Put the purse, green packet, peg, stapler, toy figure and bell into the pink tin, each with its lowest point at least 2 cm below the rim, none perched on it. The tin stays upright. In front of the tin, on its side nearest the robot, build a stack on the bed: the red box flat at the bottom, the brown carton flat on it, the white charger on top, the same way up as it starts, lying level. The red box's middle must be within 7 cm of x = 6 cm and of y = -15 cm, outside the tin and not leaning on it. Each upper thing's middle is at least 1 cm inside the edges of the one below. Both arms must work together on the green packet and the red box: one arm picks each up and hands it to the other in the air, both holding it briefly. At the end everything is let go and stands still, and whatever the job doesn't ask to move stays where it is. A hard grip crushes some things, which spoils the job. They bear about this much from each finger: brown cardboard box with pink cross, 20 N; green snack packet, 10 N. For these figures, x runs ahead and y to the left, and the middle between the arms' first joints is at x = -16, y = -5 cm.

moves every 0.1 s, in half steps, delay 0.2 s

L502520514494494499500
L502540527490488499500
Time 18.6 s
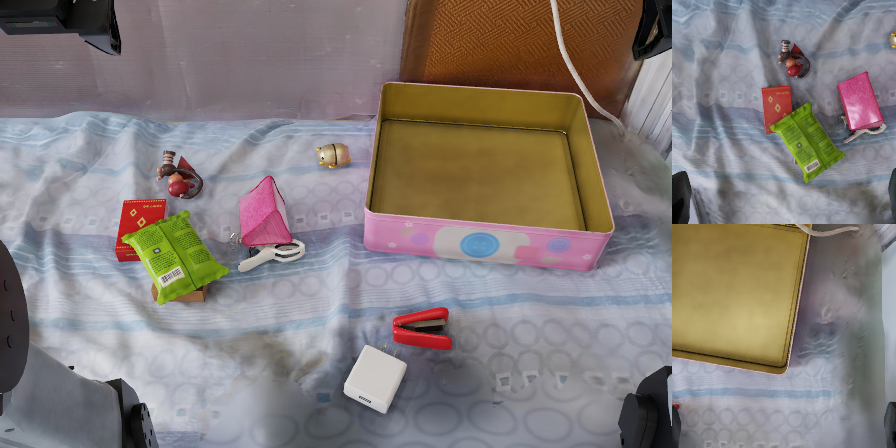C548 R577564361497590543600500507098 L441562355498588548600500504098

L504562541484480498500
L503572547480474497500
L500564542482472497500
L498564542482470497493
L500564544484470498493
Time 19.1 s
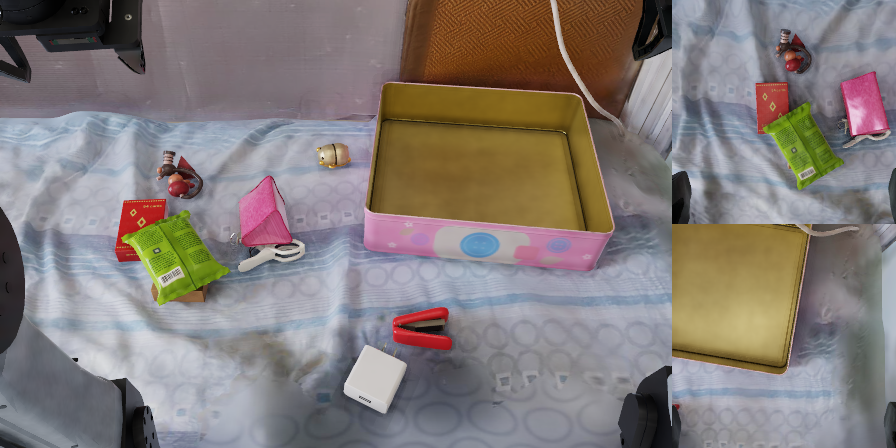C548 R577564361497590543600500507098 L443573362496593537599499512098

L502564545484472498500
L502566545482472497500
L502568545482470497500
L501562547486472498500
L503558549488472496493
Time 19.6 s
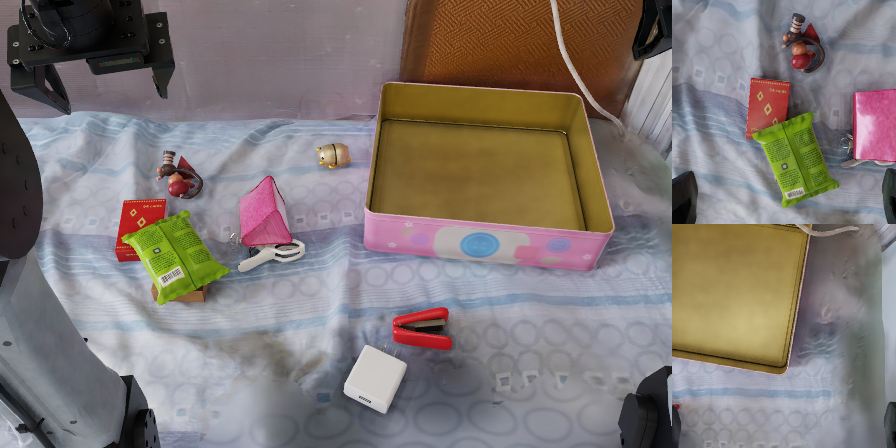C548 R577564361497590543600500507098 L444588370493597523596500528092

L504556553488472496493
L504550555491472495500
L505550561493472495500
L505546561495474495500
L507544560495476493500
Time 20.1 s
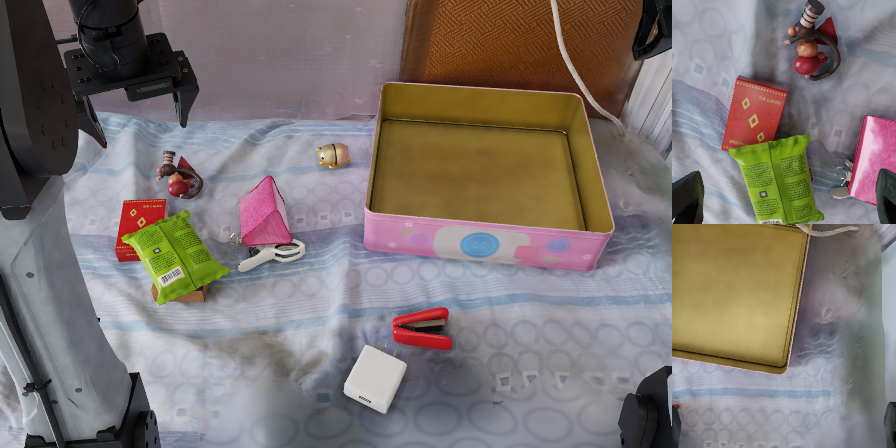C548 R577564361497590543600500507098 L444603378494600507590502543085

L507526546499482494500
L508520540501484494493
L508514540501486494493
L508516540501486496500
L508518531499488496500
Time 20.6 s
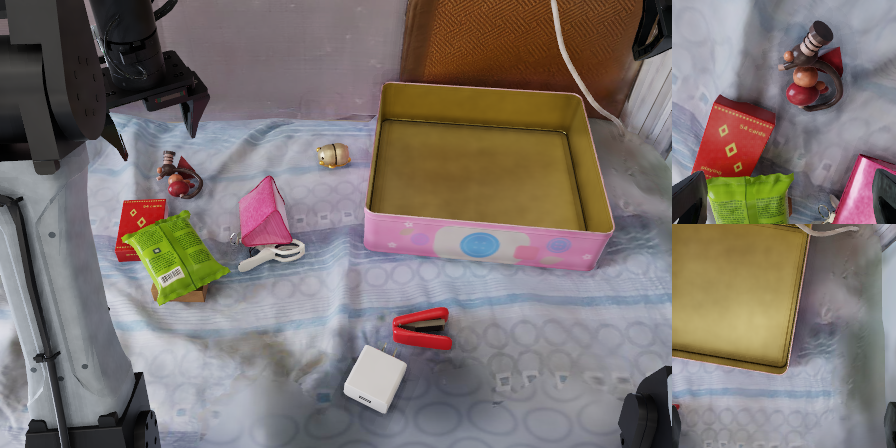C548 R577564361497590543600500507098 L444612385496600501584503554079

L508514527499490496500
L508508525501492496500
L508506525501494496500
L509506524501494496500
L509508524501494496500
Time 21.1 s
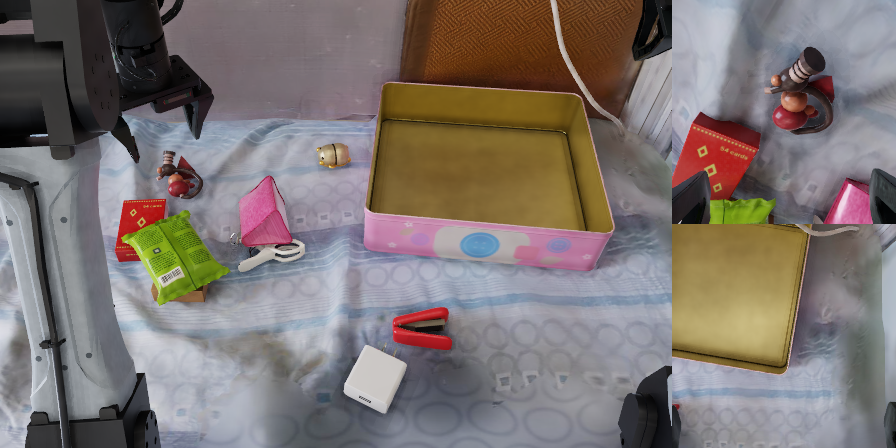C548 R577564361497590543600500507098 L445617389498600497581504558079

L507506519501494496500
L508500517
L506496515
L506494515
L506494513
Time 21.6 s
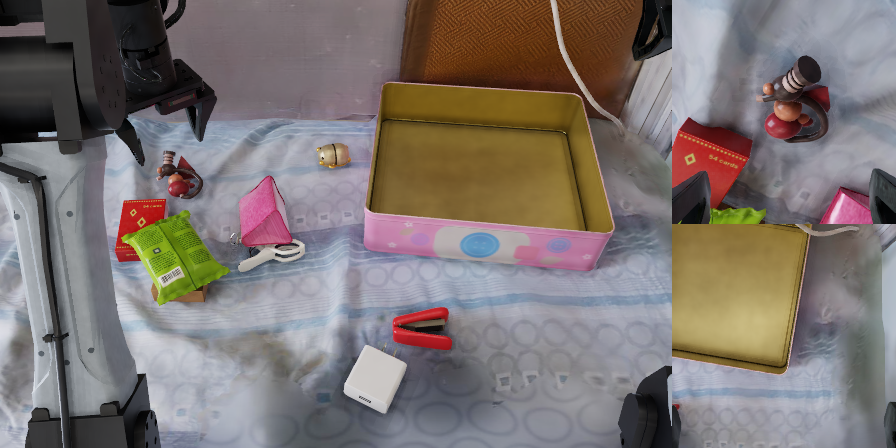C548 R577564361497590543600500507098 L445618390499600496580503561079

L506496513
L504496511
L503498507
hold
hold
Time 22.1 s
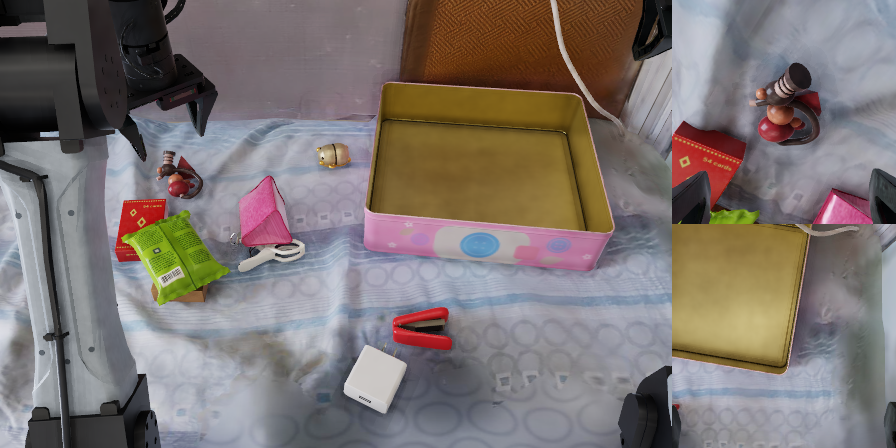C548 R577564361497590543600500507098 L445618392500600497579502561079

hold
L498530502
L493554503
L495558495
L494564483492500501500
L494556485494500501500
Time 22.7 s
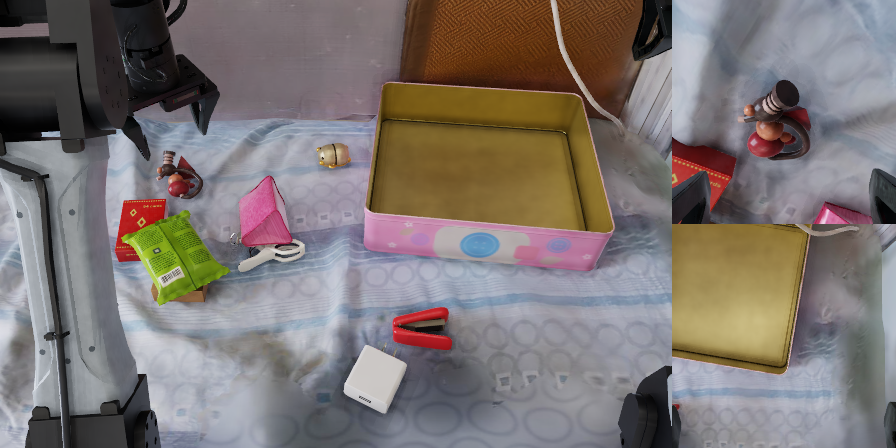C548 R577564361497590543600500507098 L445622394500600499579501561079

L494552485
L494550483494500499500
L494542485494500499500
L494536485494500499500
L494532485
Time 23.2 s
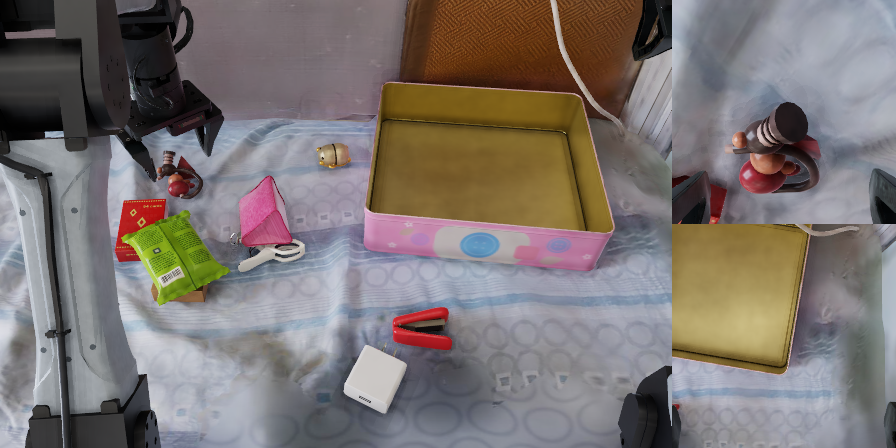C548 R577564361497590543600500507098 L445630393500600499579501561079

L494534483
L494534483
L494532483494500501500
L496526487
L494520489
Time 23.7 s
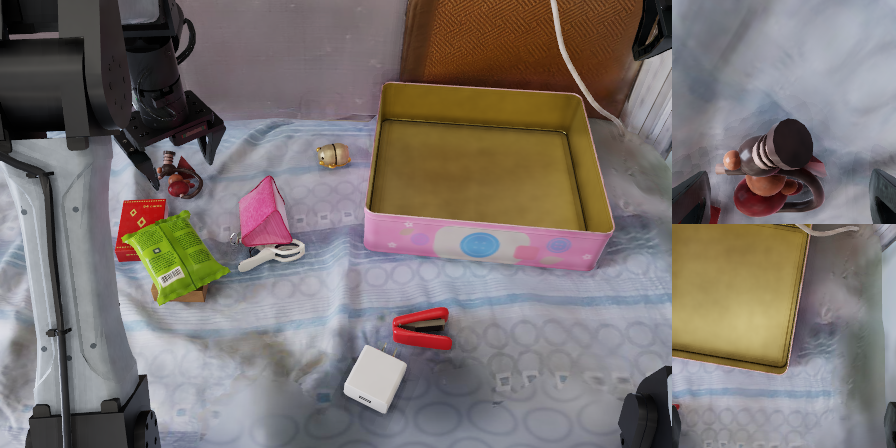C548 R577564361497590543600500507098 L445633393500600499579501561079

L494518489496500499495
L493514491498500500495
L493510491498500500492
L494510489496500501492
L494512489496500501492
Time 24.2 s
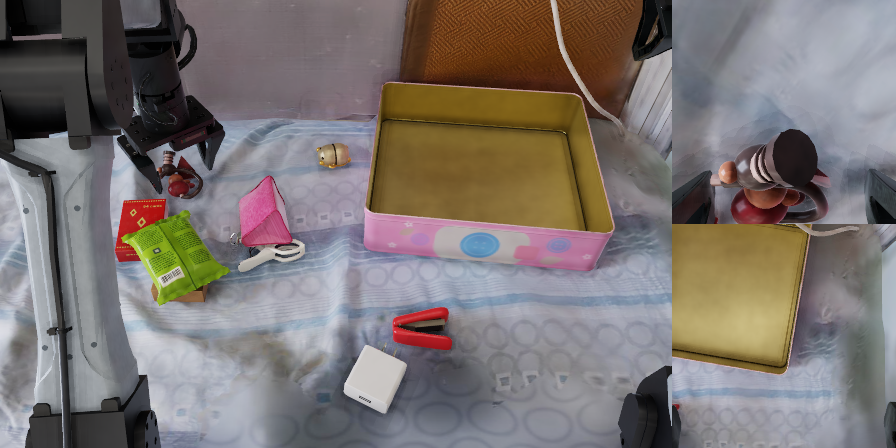C548 R577564361497590543600500507098 L445634393500600498579501561072

L496512489496500501492
L497510492498502500492
L497506495498502500492
L498502498500502500492
L498498500500500500492
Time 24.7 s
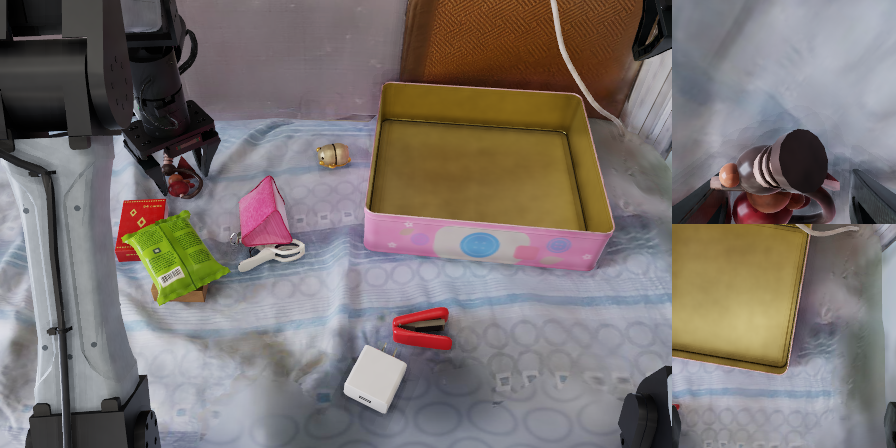C548 R577564361497590543600500507098 L446636392500600497579502561056

L498500500500500500492
L498498500500500500492
L498498500500500500495
L498498500500500500495
L498498500500500500506
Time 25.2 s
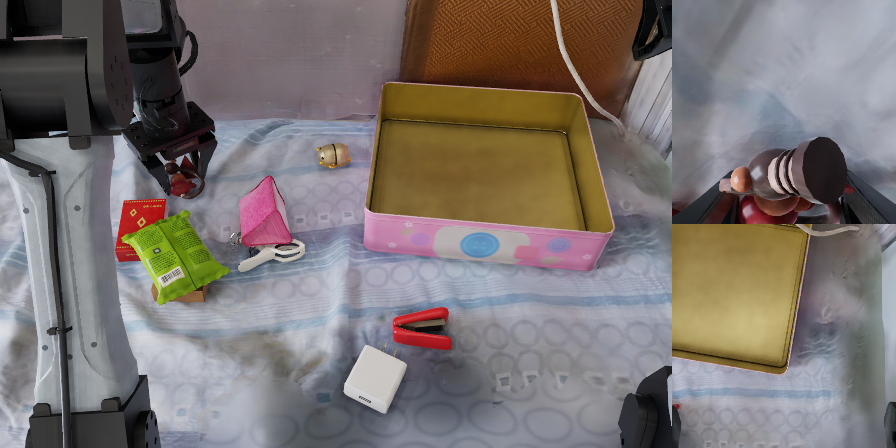C548 R577564361497590543600500507098 L446636392500600497580502561049

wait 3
L498472500
L498444502
L499400510504502503500
L498366526514506504500
L523362524517514507500
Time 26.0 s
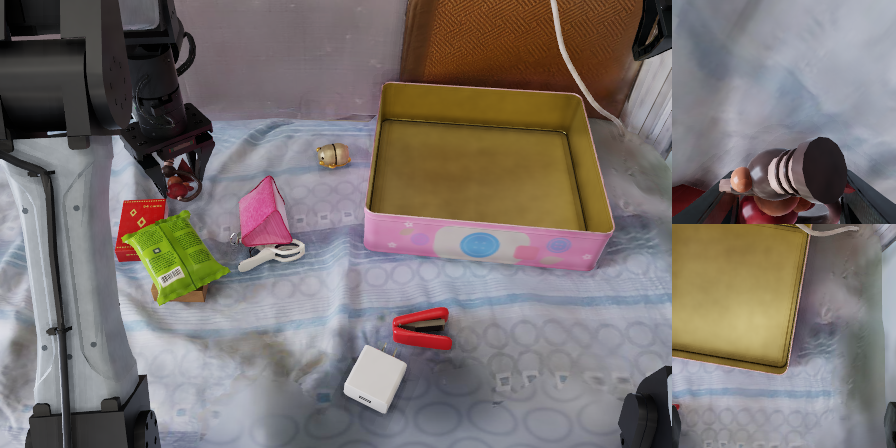C548 R577564361497590543600500507098 L445631389501600490580505560049

L546368517519520509500
L572398508519524511500
L588424507521526509500
L591444499519524509500
L586458490515522510500
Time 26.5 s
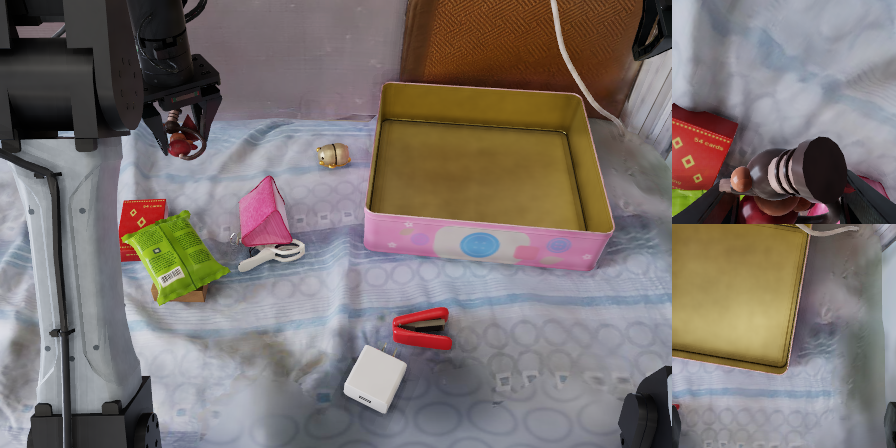C548 R577564361497590543600500507098 L454615390497600493586506551049

L585468486513520510500
L585472486513518510500
L585470486513516508500
L585468486515514508500
L585468488515514508500
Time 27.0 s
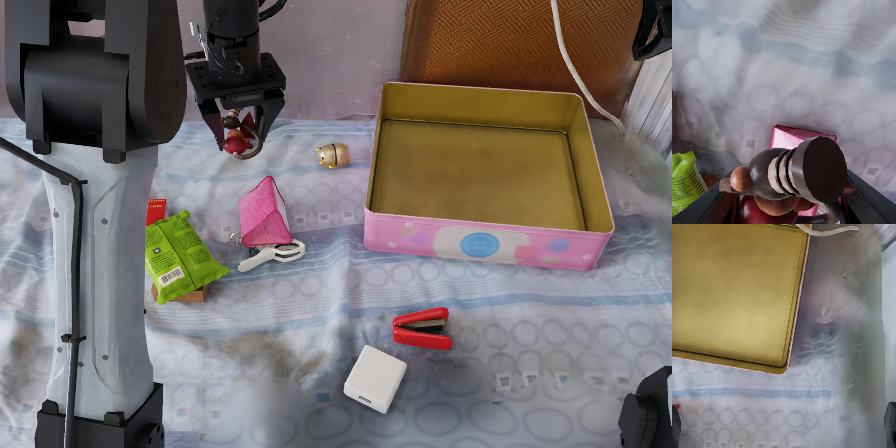C548 R577564361497590543600500507098 L472614387492600496593509535049

L585468486515514506500
L585468488515516506500
L586468490515516506500
L588468495517516507500
L591470497518516505500
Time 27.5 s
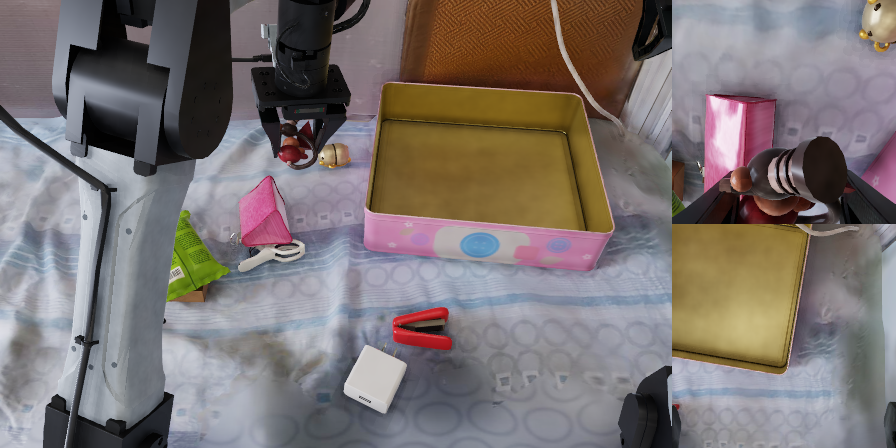C548 R577564361497590543600500507098 L490613383487599501597512522049

L588482495513514506500
L588490493511514506500
L590492493511514506500
L590488493513516506500
L590498495513518506500
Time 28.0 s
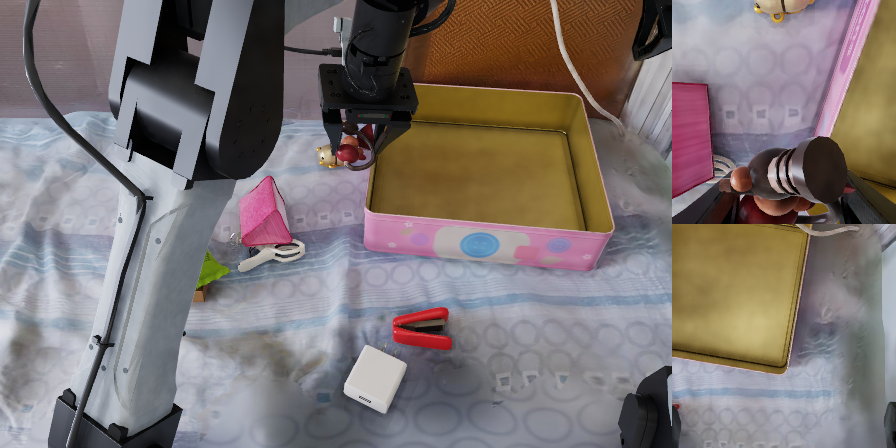C548 R577564361497590543600500507098 L508611380485599508599514509049

L585510496513520506500
L577520497513518506500
L552540504511516506500
L533552511512512504500
L511558508509510505500
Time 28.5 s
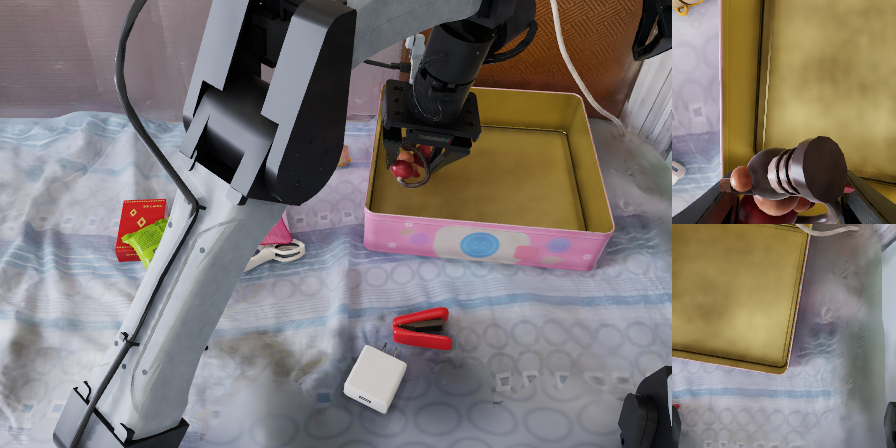C548 R577564361497590543600500507098 L524616378484598515599517496049

L500546500503508508500
L498534500503508507500
L501528504506508503500
L498532500503506505500
L498520500503506505500
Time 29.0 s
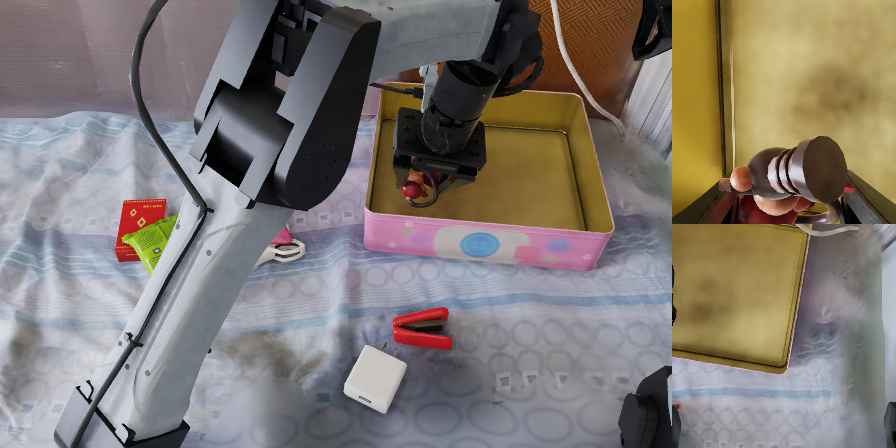C548 R577564361497590543600500507098 L525627380484597518598518493049

L502514502506504503500
L502514502506502503500
L500514500
L500512502
L500514502
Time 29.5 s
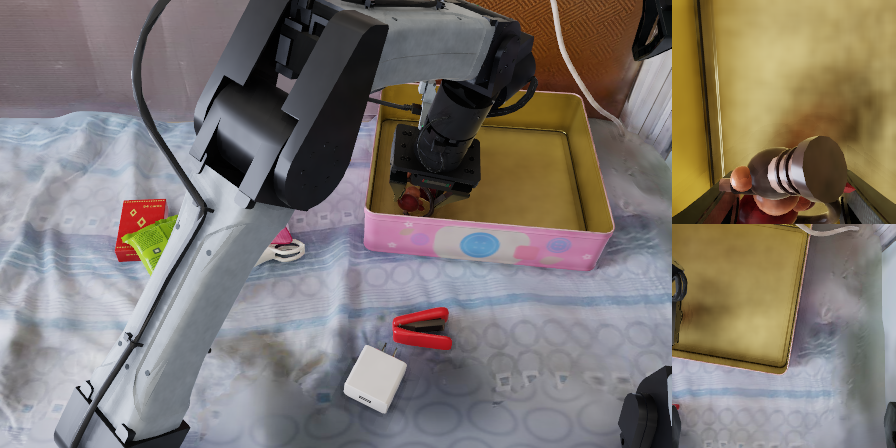C548 R577564361497590543600500507098 L525631380484597519598518491049

L502512500
L500508500
L502506500
L502504500
L502504500
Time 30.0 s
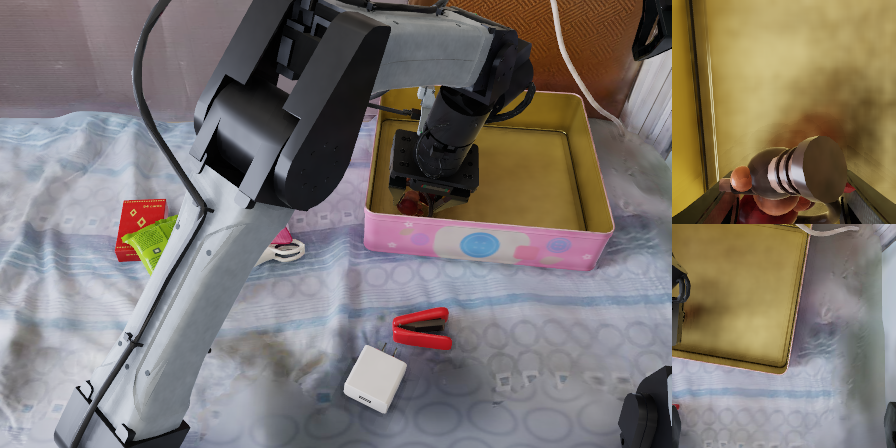C548 R577564361497590543600500507098 L525633380484597519598518491049

L502504500
L502504500
L500504500
L500504500
hold
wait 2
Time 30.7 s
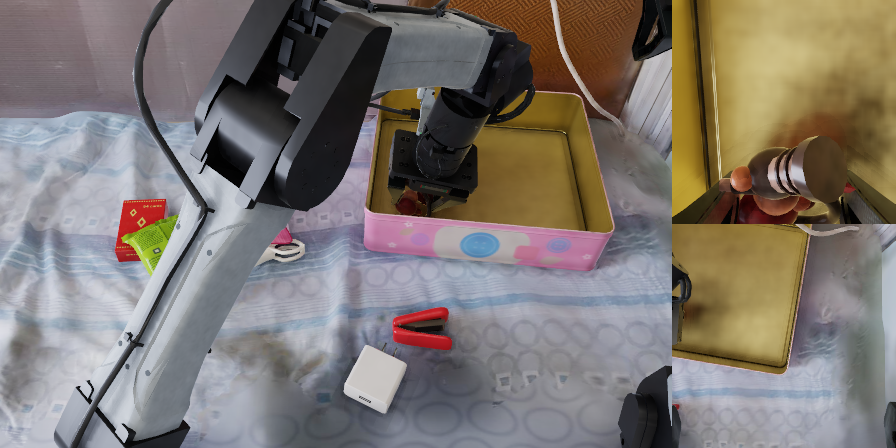C548 R577564361497590543600500507098 L524633381482596520598520491049

hold
hold
L502500498498502500514
L500500498498502500508
hold
hold
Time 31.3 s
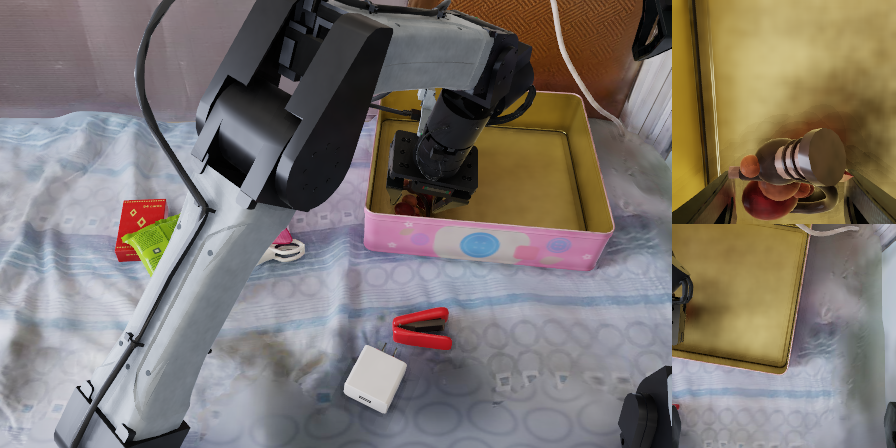C548 R577564361497590543600500507098 L524633381482596520598520491060

hold
hold
hold
L500500500500500500507
L500500500500498500507
L500500500500498498505
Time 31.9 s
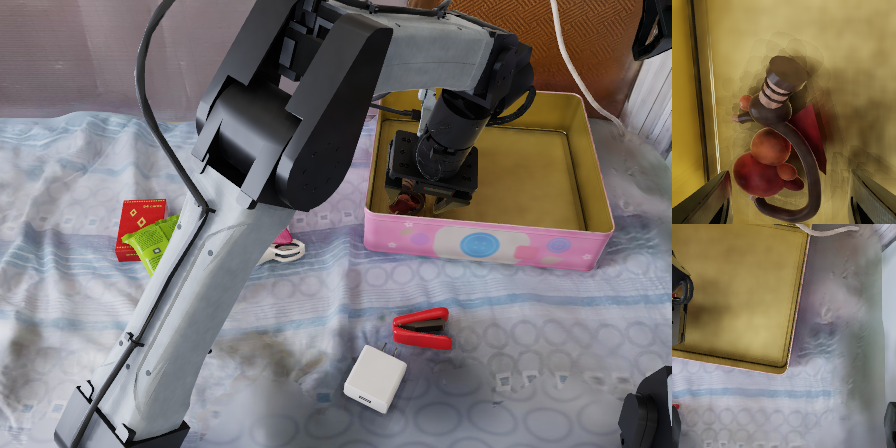C548 R577564361497590543600500507098 L524633381482596520598520490060

hold
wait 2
L503472496
L505444495500500500500
L511402494503514496500
L526366504510528487500
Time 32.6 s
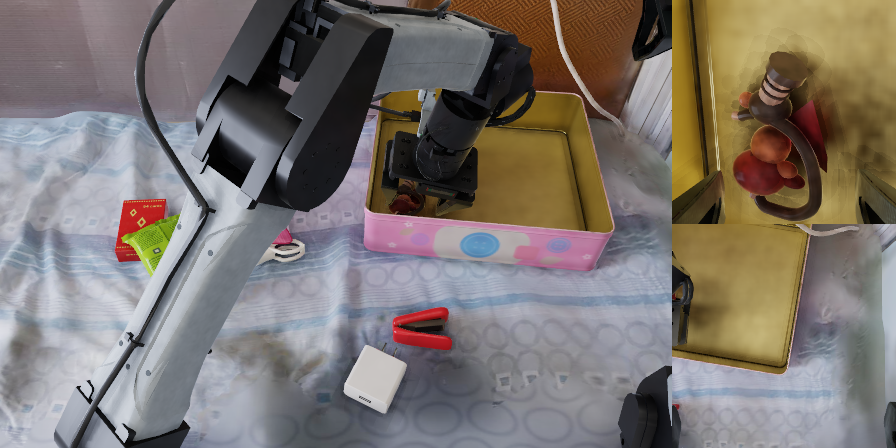C548 R577564361497590543600500507098 L523633378480596517597522490065

L514366512513542484500
L503364523515550478500
L481388534513552480500
L460422541511554483500
L441458542506554489500
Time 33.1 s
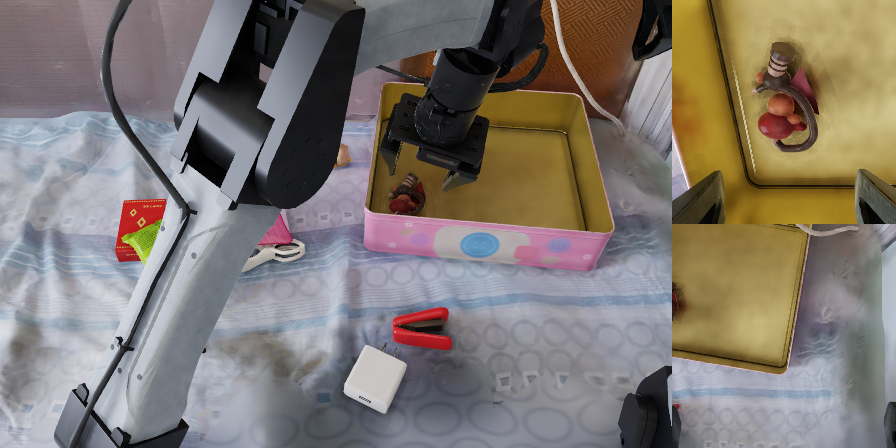C548 R577564361497590543600500507098 L525615380491597523594516469065

L440474540503556492500
L444472538501560490500
L446464539504560486500
L448462539506560485500
L450462539506562485500
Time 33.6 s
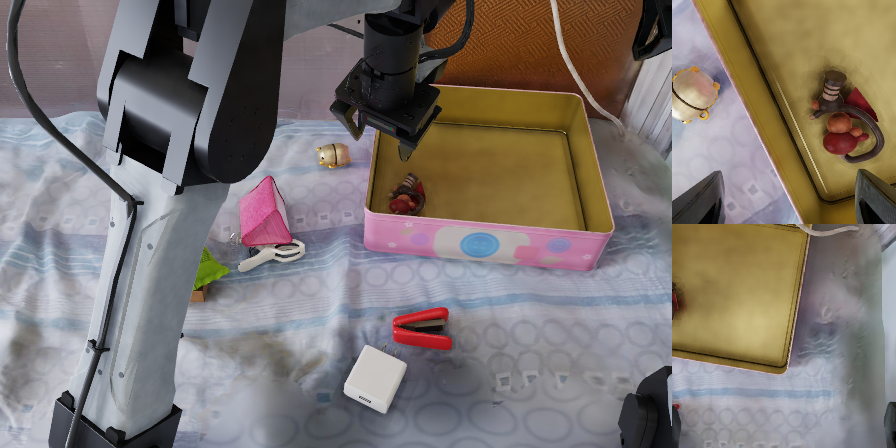C548 R577564361497590543600500507098 L511615389503598522582510444065

L454472538506562485500
L458480538507562483500
L478480529508548485500
L488490529506544487500
L490500527504542488500
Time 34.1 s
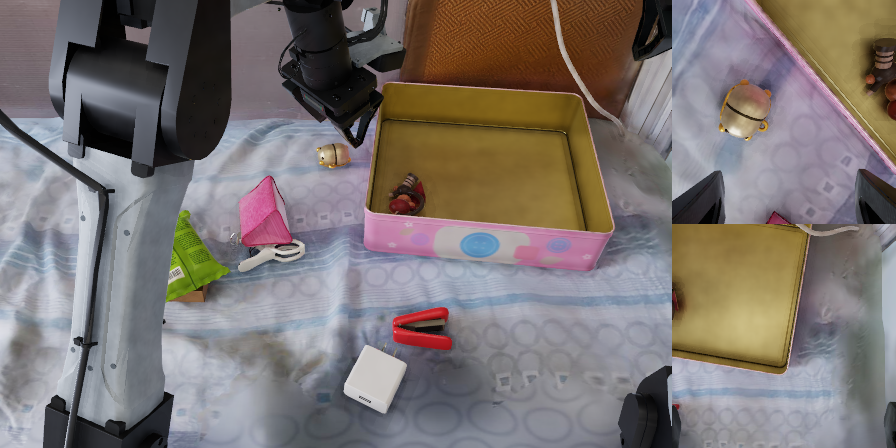C548 R577564361497590543600500507098 L498614396517597518562504422065

L492504525504540488500
L486504526504534488500
L491496523506528489500
L497492522506524489500
L497492518505522491500
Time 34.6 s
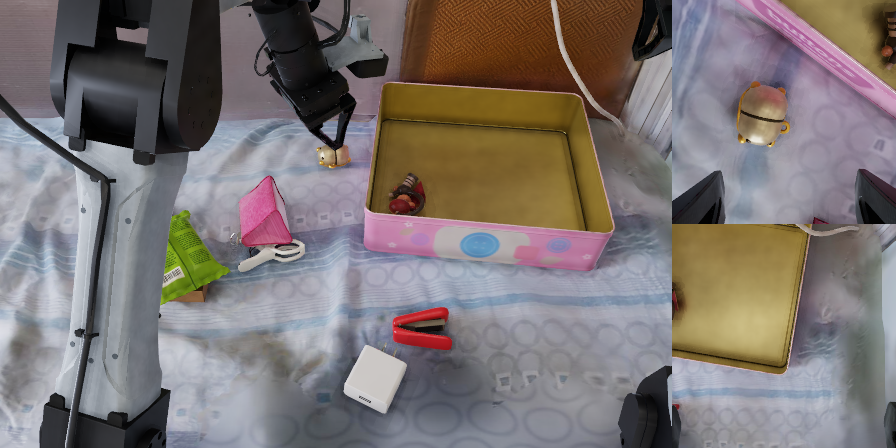C548 R577564361497590543600500507098 L495619399524596512545500411065

L497492520505518491500
L495494519505516493500
L493492519505516493500
L495490518505512493500
L500486516505508493500
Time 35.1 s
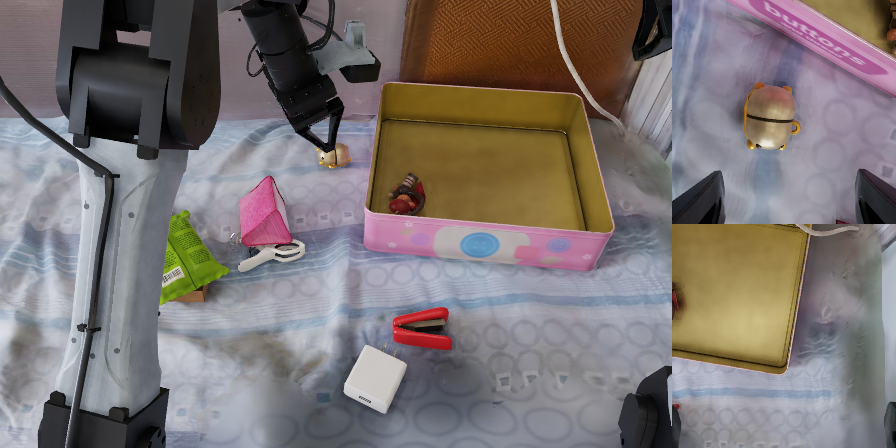C548 R577564361497590543600500507098 L493621401527596509536498407065

L502482512505506493500
L504482513505504493500
L504482513505502495500
L502482512505502495500
L501486508503502494500
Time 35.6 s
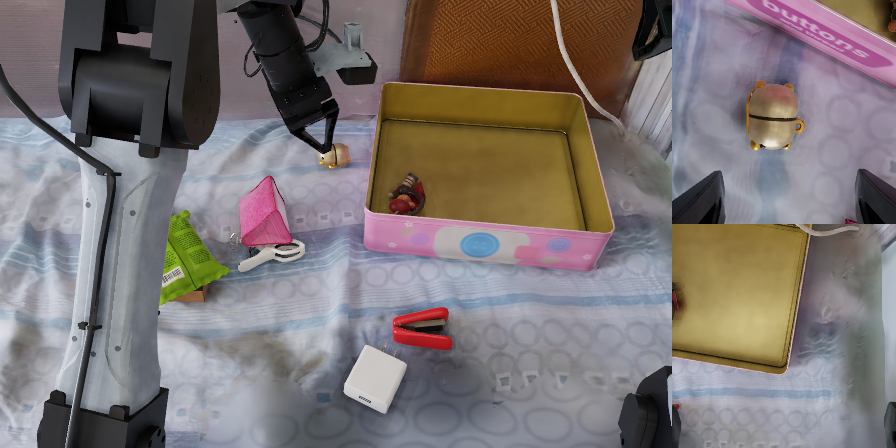C548 R577564361497590543600500507098 L493621401529595508532499405065

L499492504
L502496502
hold
hold
hold
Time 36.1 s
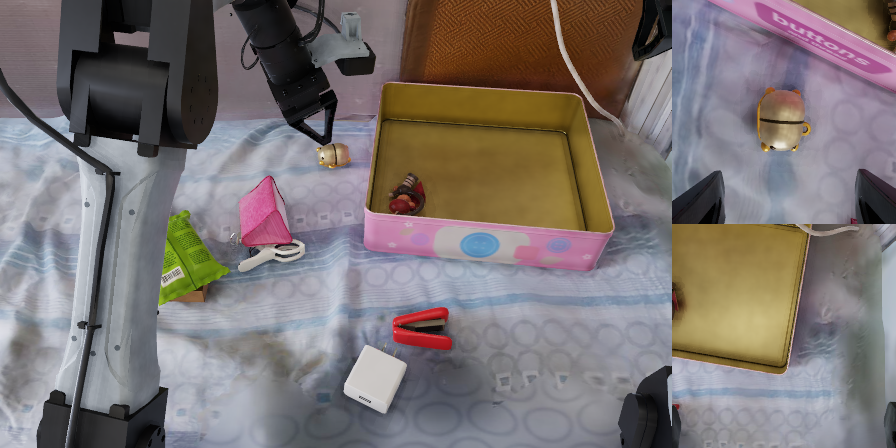C548 R577564361497590543600500507098 L493619403531594510532499405065

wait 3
L508528503
L513552508502502502500
L512554504
L510566487492502503500
L514560488493502503500
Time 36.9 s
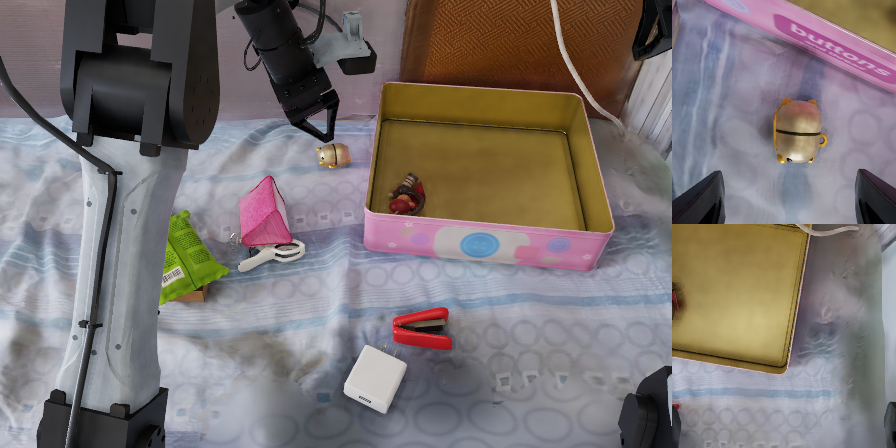C548 R577564361497590543600500507098 L494622406532594513532502405065

L516556490493502503500
L514552488493502503500
L510544487493500503500
L508538487495500503500
L508536487
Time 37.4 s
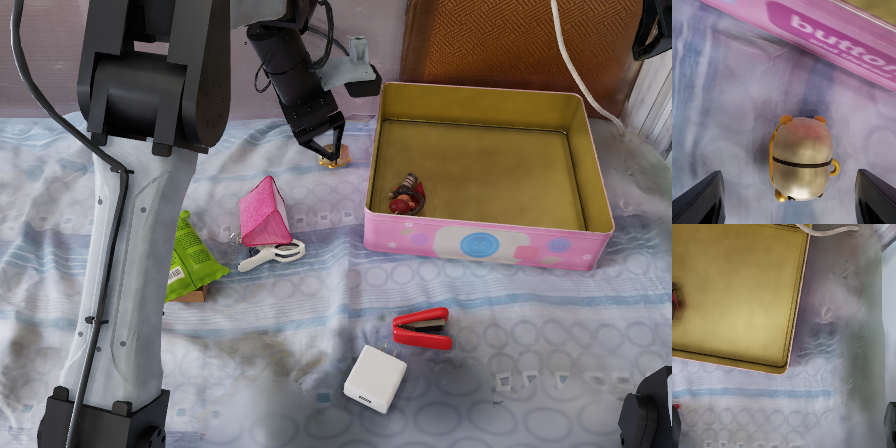C548 R577564361497590543600500507098 L496630406532594511530501405065

L508536487493500503500
L506538485493500503500
L506536487493498503500
L506526489
L506522489495498503500
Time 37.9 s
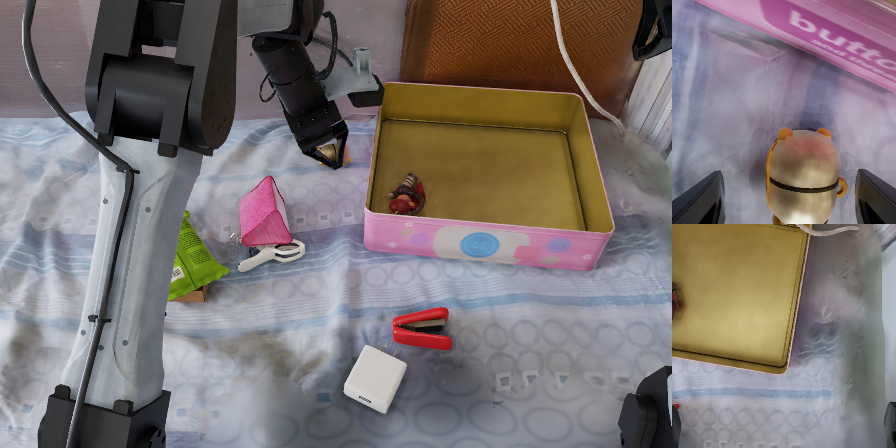C548 R577564361497590543600500507098 L497634407532594511529501404065

L505520491495498503495
L503516490495498503495
L503514492498498502492
L503512492498498502492
L503510492498498502492
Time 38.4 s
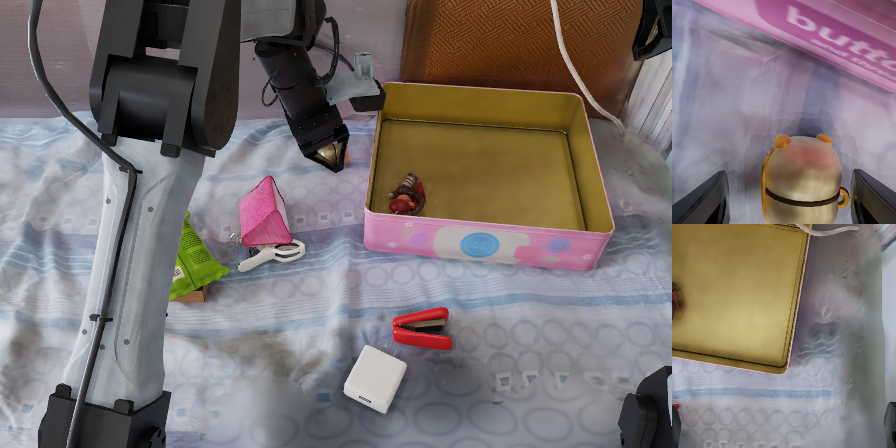C548 R577564361497590543600500507098 L497635406532594510529500404058

L501512490495498503492
L499510492498498502492
L497508495498500502492
L497504495498500502492
L498498500500500502492
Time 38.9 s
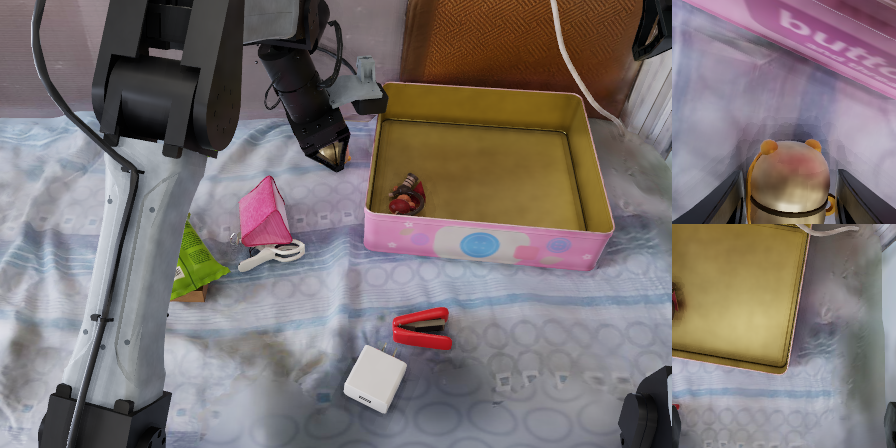C548 R577564361497590543600500507098 L498637405531595509530499405043

L498498502500500500492
L498498502500500500495
L498498500500500500495
L498498502500500500506
hold
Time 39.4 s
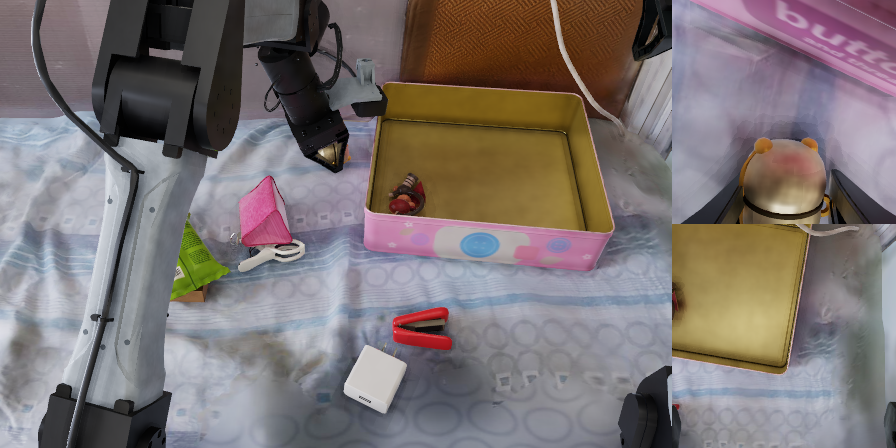C548 R577564361497590543600500507098 L498637405531595509530499405039

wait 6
L502498502
hold
hold
R483518491498486500500 L502472502
R464536483494472499500 L502444502
R453544477494462499495 L503418507504496499500
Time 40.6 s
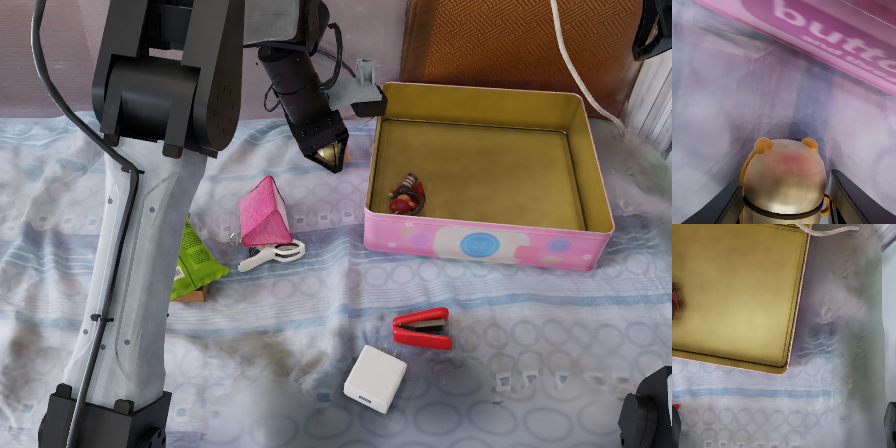C548 R577565361497590543600500508098 L498636404531595507530498405039

R449536476496458499495 L504404511508492499500
R451530477500458500500 L503400508506488499500
R449530478500458500500 L513390506508486497500
R447532476498456500500 L524386503510484497500
R449532478498458502500 L531392496510484497500
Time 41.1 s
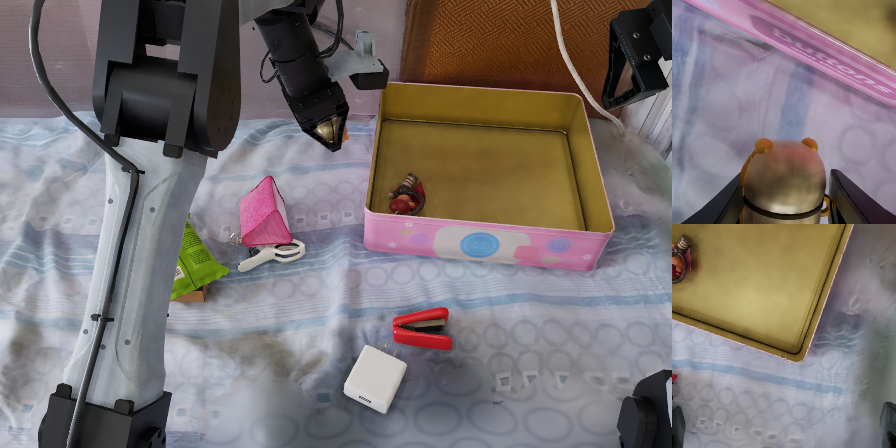C548 R568576356490593534595499531094 L498621405529595507535496407039

R451532479500458502494 L552412487510480497500
R451534477500458502494 L570432478510476497500
R451532477500460502500 L575440471508474497500
R451532477498460500500 L578448463507472497500
R451532477498460500500 L575456460505470497500
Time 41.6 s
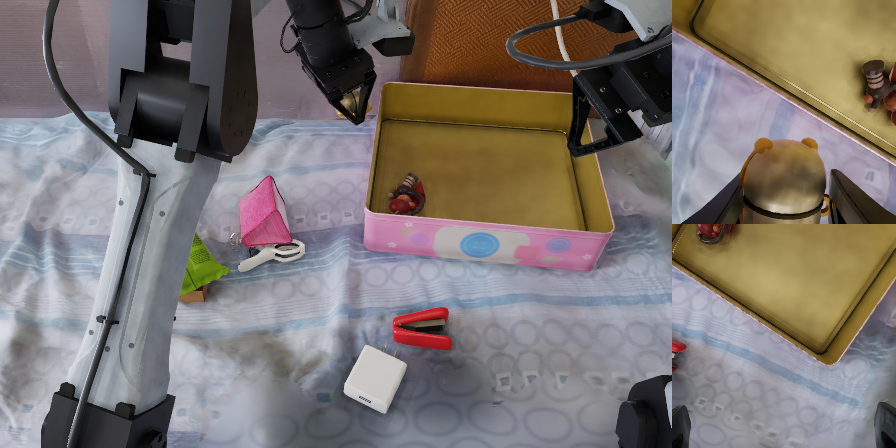C548 R561583353484595528586500551089 L508613402527596511543498410039

R451532477498460500500 L570466462504468499500
R453534475500460500494 L570474462504468499500
R451534475498460500494 L570476462504468499500
R453534473498460502500 L566476463504468499500
R453534475498460502500 L554498476507470497500
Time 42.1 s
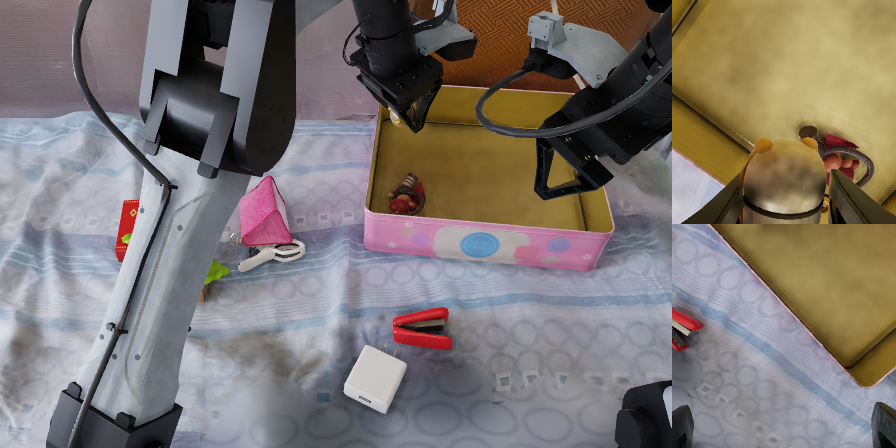C548 R552592348481596519570500571084 L527612395524596516557499418039

R453536475498460500500 L542526488507470497500
R453534475498462500500 L526542490502472500500
R453538473498460500493 L511552496502476502500
R451542473496458497493 L508564501502478500500
R459538474496462497500 L500568498497484504500
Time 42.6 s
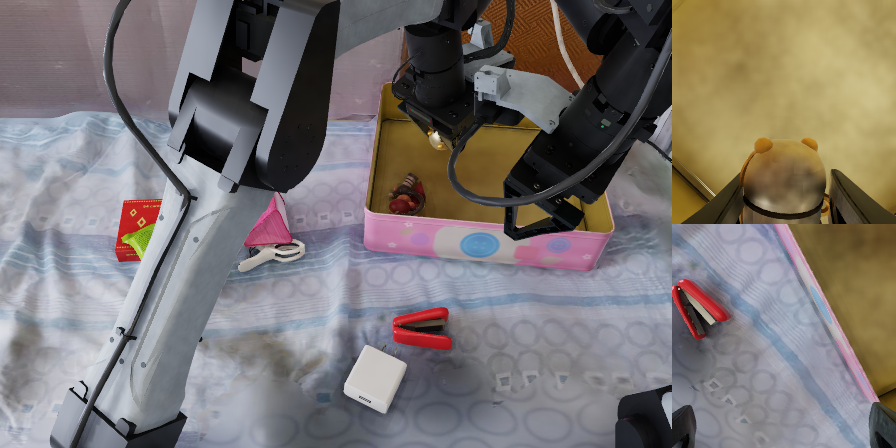C548 R544599344479597514553500585080 L536619394524595522568501426039

R455544473497460495500 L497566495495486503500
R452554471497454493500 L500564498497490504500
R465542477497464493500 L499550492497494504500
R471540478495468493494 L497546490497496506500
R470536482499468494494 L499542492
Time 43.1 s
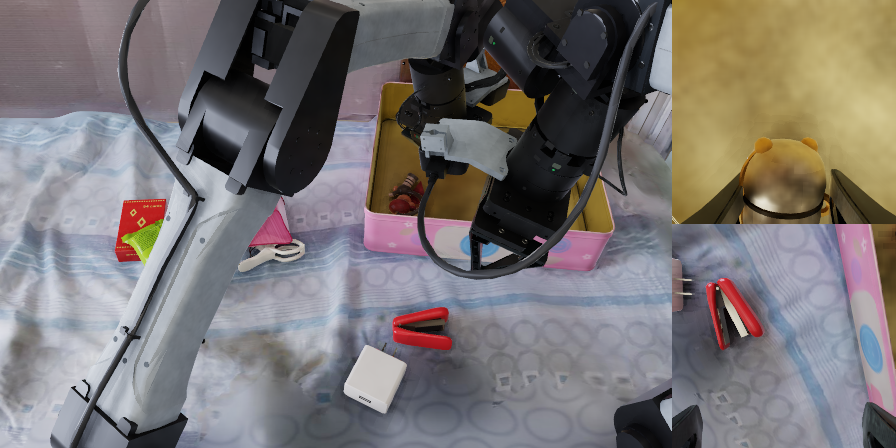C548 R535607339479598506529501596077 L537629395522594524573500432039

R467540477497466493500 L499542494
R481530481497476493500 L497536492
R484526486499480494500 L496528487
R484522487501480496500 L497518490
R484524486499480496500 L497514490
